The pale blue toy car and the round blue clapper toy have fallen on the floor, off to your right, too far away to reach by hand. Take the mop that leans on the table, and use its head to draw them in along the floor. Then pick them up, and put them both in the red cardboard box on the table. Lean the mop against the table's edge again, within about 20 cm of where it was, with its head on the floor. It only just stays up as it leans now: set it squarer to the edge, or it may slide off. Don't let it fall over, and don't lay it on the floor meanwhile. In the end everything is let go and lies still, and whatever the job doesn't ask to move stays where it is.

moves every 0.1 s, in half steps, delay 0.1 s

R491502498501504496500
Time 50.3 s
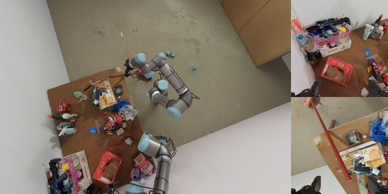C579 R449817373449586503496502400087 L441746151453588502504500600087

R480506494503508493500
R452512488508520480500
R426518479512530471500
R389526469519546455500
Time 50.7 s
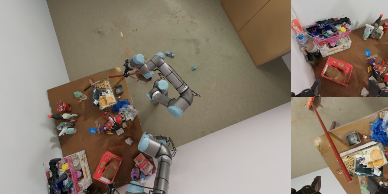C579 R445819372457590508489504401087 L441746151453588502504500600087

R358532459525558445500
R334538452531566436500
R318542445534570431500
R321552447536570431500
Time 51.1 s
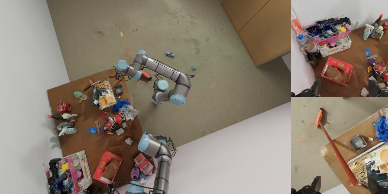C579 R430822368482596523470516406087 L441746151453588502504500600087

R330562451535568433500
R367578470529556445500
R401594489523544456500
R443588502516530470500
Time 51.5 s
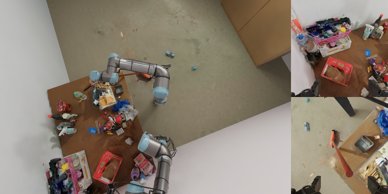C579 R411830363515592535453538420087 L441746151453588502504500600087

R472576510510518481500
R488552511506510490500
R495532507503504495500
R499518504
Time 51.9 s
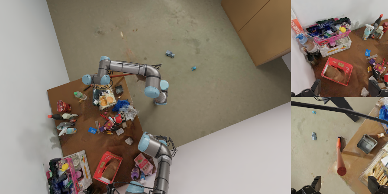C579 R407838364525589538451545425087 L441746151453588502504500600087

R498510502
R500506502
R500504502
hold
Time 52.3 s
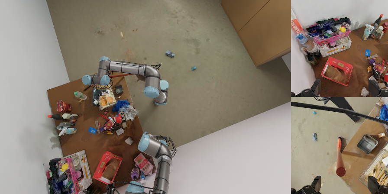C579 R407839365525589538451545426087 L441746151453588502504500600087

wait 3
R505506503500500500467
R509512504500500500467
R519530512500498500467
R529544518
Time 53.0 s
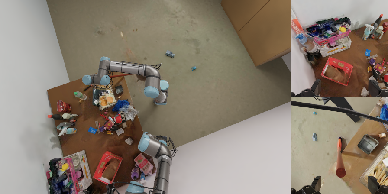C579 R408841365525589538451546426074 L441746151453588502504500600087

R532558526500498500480
R533570532500498500494
R530574534
R528578535
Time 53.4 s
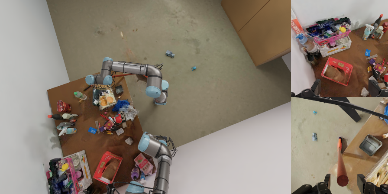C579 R411848368525589538452546425054 L441746151453588502504500600087

R523566530
R518554525
R512536516500500500460
R508520508500500500460
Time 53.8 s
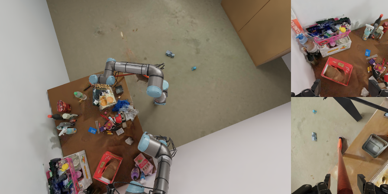C579 R414856372525589538452546425054 L441746151453588502504500600087

R505510503500500502460
R502502502
R500500500500500502460
R500498500500500500473
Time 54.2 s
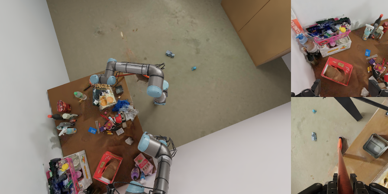C579 R414858372525589538452546425026 L441746151453588502504500600087

R500498500500500500474
R500498500500500500474
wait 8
R503494505
R509490512
R521478532498500502490
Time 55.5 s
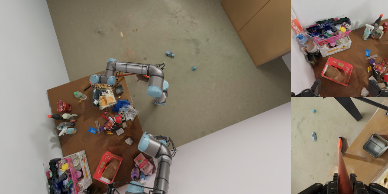C579 R415857373525589538452546425026 L441746151453588502504500600087

R533466550497500503490
R554450580493500504490
R569438602491500506490
R591418628489498506490
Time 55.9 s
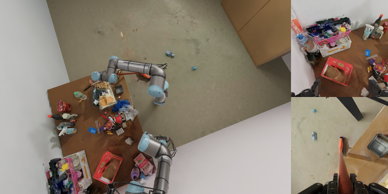C579 R420851382524590536451543424026 L441746151453588502504500600087

R609404646488498509490
R624390657488496509490
R634382665488496509490
R647380667488496509490
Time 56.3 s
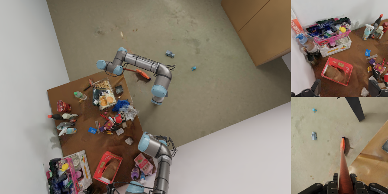C579 R432840398520593532450537422027 L441746151453588502504500600087

R655382667489496506490
R667390664489494506490
R676396662491494506490
R687410656493492506490
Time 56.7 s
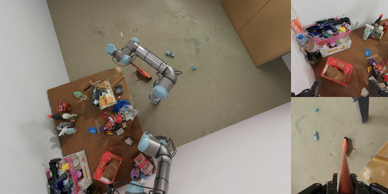C579 R450827418517595527451532419028 L441746151453588502504500600087

R696420650495492503490
R707432643497492503490
R712440638497492503490
R718448635497492503490
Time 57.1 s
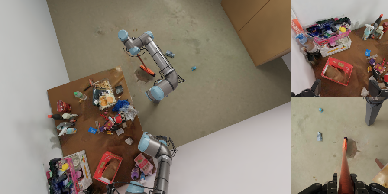C579 R474817437514596525453529416028 L441746151453588502504500600087

R721454632497492503490
R723456632498492502490
R723456632498490502490
R723454632500490502490
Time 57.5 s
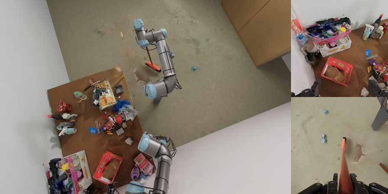C579 R500812453513596523456527414026 L441746151453588502504500600087

R723454632498490502490
R722458636498490500490
R722462638498490500490
R721468640500490500490
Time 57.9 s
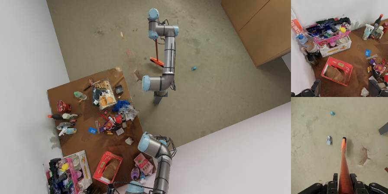C579 R527807470511597523459526412026 L441746151453588502504500600087

R718474645500488500490
R715480650502488500490
R712488655502486500490
R704496656504484499490
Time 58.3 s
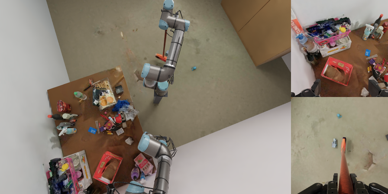C579 R553804487510597523464525410026 L441746151453588502504500600087

R696506658504484499490
R688512658506482499490
R683516657506482499490
R669518647506484499490
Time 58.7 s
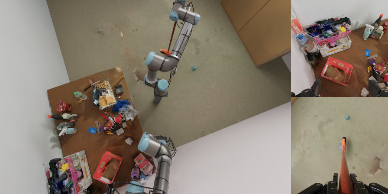C579 R576804506508596525470526408026 L441746151453588502504500600087

R658518635506484499490
R636516616504488499490
R615514598504490499490
R587512573502492500490
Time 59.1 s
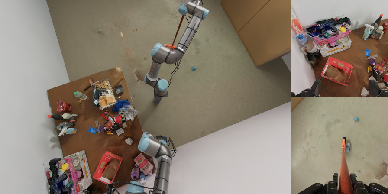C579 R594806522507596528476528407026 L441746151453588502504500600087

R565508555502494500490
R541506536
R523504522
R511502512
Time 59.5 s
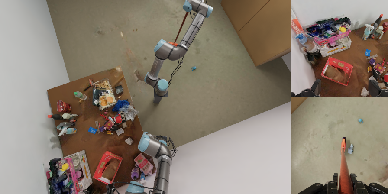C579 R601807528506596528478529407026 L441746151453588502504500600087

R506500507
R503500503
hold
hold
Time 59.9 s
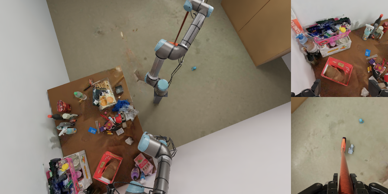C579 R602807528506596528478529407026 L441746151453588502504500600087

hold
R501508506
R502518508
R504544518
R507572525
R509598533498500500490
R508616539
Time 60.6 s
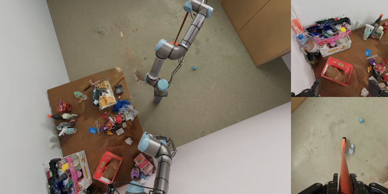C579 R603813530506596528478529407026 L441746151453588502504500600087

R505612521
R498600500496500501490
R488574472
R481548449
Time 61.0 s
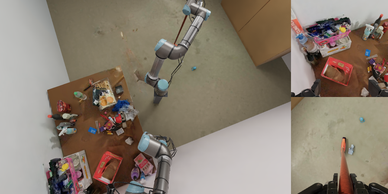C579 R604826533506596527478528406026 L441746151453588502504500600087

R475526432
R474516420
R469506402498500500490
R463500387
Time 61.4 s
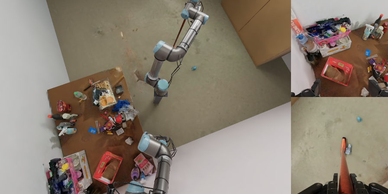C579 R601830524506596526478527406026 L441746151453588502504500600087

R456496370
R453494357496500501490
R448494347
R448494344
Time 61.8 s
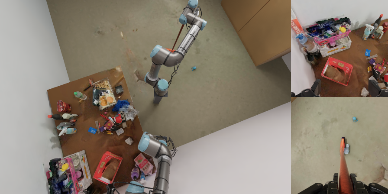C579 R596829509505597525478526406026 L441746151453588502504500600087

R447492340496500501490
R445494340
R445494340496500501490
R445494340
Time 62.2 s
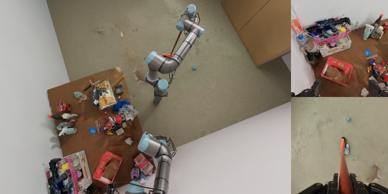C579 R589828490505597524478524406026 L441746151453588502504500600087

R445494340496500501490
R447496340
R447496340494500501490
R447496340
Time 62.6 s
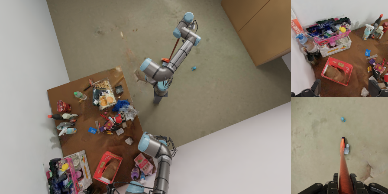C579 R583827470505597523478523405026 L441746151453588502504500600087

R450498353
R452498365
R463498395
R470496420
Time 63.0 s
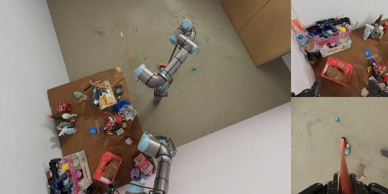C579 R577826453505598521478521405026 L441746151453588502504500600087

R482486465498502500490
R492476502498504500490
R501456543500508500490
R508438574500510500490
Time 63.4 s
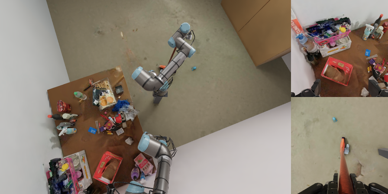C579 R576824449505598520477521405026 L441746151453588502504500600087

R523426597502512500490
R536418609502514500490
R568428598504518499490
R596440584503520497490
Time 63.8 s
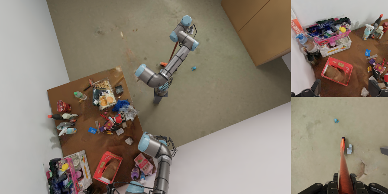C579 R579815461506598521472522407026 L441746151453588502504500600087

R633462557503522497490
R661478533503524497490
R681492516503524497490
R693500505503524497490
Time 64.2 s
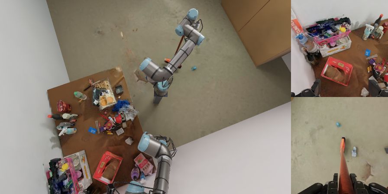C579 R595811467509597521463523410026 L441746151453588502504500600087

R697504500504524499490
R698508498504524499490
R698508498504524499490
R698510500505524497490
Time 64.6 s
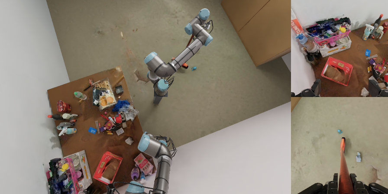C579 R619812468511597522454525414026 L441746151453588502504500600087

R699510502505524497490
R697510504503524497490
R696510509503524497490
R695510511503524497490
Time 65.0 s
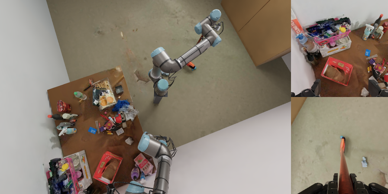C579 R642813468515596522446526420026 L441746151453588502504500600087

R693510513503524497490
R694510515503524497490
R681510516503524497490
R669510515503522497490
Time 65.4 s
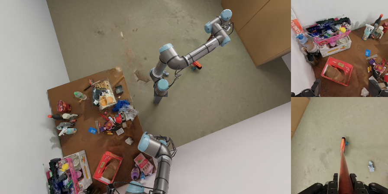C579 R665814470518596522439528426026 L441746151453588502504500600087

R644510514503520497490
R623510512502516498490
R592508511502512498490
R569506508500510498490
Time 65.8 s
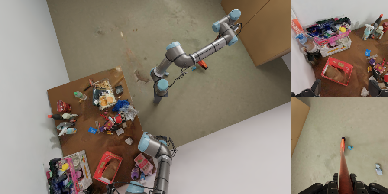C579 R682815472520596521434530431026 L441746151453588502504500600087

R542504505500506500490
R525502503
R513500501
R506500501
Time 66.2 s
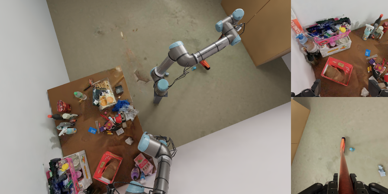C579 R688816472521596521432530433026 L441746151453588502504500600087

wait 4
R503508503
R503516505
R511540512498500502490
R516562519
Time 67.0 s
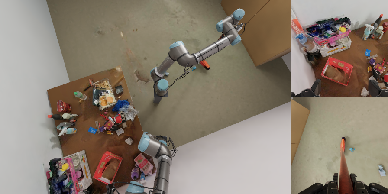C579 R688817472521595521432530433026 L441746151453588502504500600087

R511576514497500503490
R504582509495500503490
R484568491
R466554477
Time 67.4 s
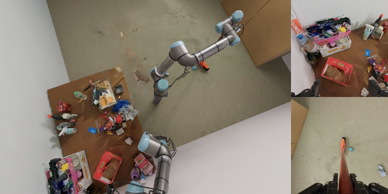C579 R690825474520596520431528433026 L441746151453588502504500600087

R449536462
R439518454
R428510440498500502490
R418504432
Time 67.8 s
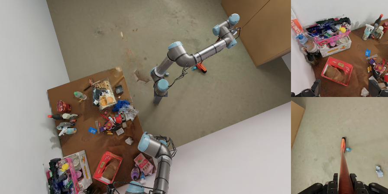C579 R684830469519596519431527432026 L441746151453588502504500600087

R403498419
R390496409
R380492401498500502490
R375492396
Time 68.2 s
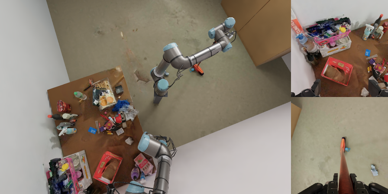C579 R672830459518597518431525432026 L441746151453588502504500600087

R371492395497498503490
R370494393
R368494393
R368496392497500503490
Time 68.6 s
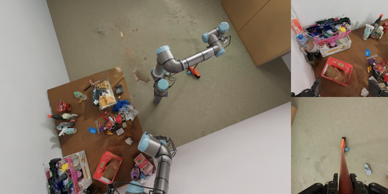C579 R657828447517597517431524432026 L441746151453588502504500600087

R368494393
R368496393497500503490
R368496393
R368496393497500503490
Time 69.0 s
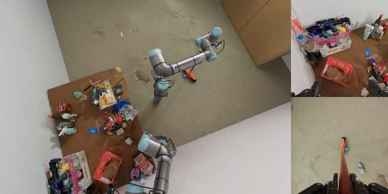C579 R641827434516597516431523432026 L441746151453588502504500600087

R371496395
R371498395497500503490
R384498407
R396500416
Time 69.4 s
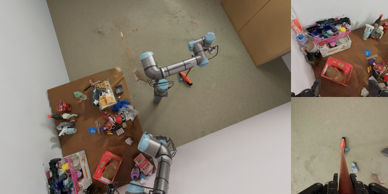C579 R626826421515598515430521431026 L441746151453588502504500600087

R419500436
R438500452
R461502470
R476502483
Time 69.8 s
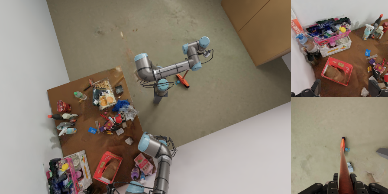C579 R617826414515598514430521431026 L441746151453588502504500600087

R486502491
R491502496
R495502497
R496502499
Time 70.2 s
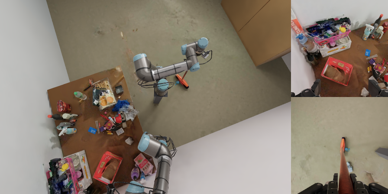C579 R615826413515598514430520431026 L441746151453588502504500600087

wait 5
R503492503
R505482505
R511456512
R518430517
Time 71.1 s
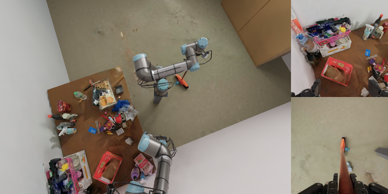C579 R615825413514598514430520431026 L441746151453588502504500600087

R522396526
R523370532
R501366534500502502490
R477370536498504502490
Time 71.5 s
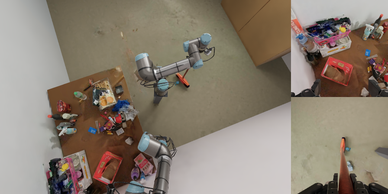C579 R618813416514598514430520431026 L441746151453588502504500600087

R429398532498508502490
R387424529498510500490
R339452523500512500490
R300472521500514498490
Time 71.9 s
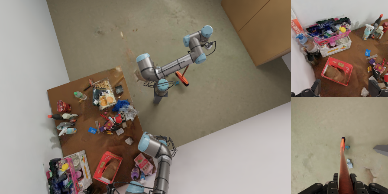C579 R608801420514598513428519433026 L441746151453588502504500600087

R271484519502516498490
R254496519502516498490
R244500517500518500490
R240500518500518500490
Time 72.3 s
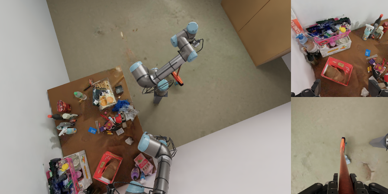C579 R580799423515598513424520438026 L441746151453588502504500600087

R237502516500518500490
R237502516500518498490
R238500518502518498490
R238500518502518498490
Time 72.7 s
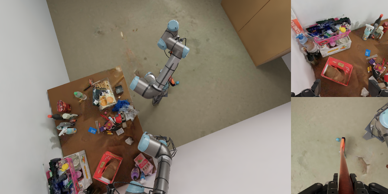C579 R548800426516598511419519444026 L441746151453588502504500600087

R238498520502518498490
R236500520502518498490
R236500520502518498490
R235502523502518498490
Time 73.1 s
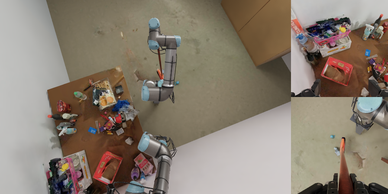C579 R517800429517598510415520451026 L441746151453588502504500600087

R235518516502516498490
R239536512501516496490
R250572497503514495490
R264602486503514493490
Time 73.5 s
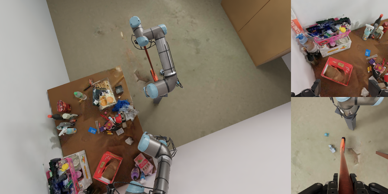C579 R485802432519598509412521457026 L441746151453588502504500600087

R281634472504512491490
R295656461504510491490
R307654448506506489490
R313646440505504487490
